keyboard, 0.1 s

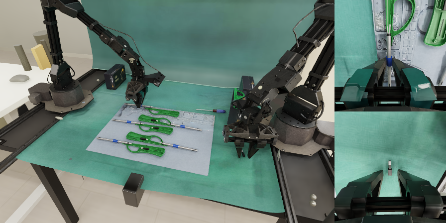R 249 480 452, 0 100 0, 100 0 -9, 24. L -128 468 741, 3 100 0, -26 0 -97, 9. Camera 493, -1 57 82, 100 1 0

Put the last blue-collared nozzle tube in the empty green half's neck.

L> x9
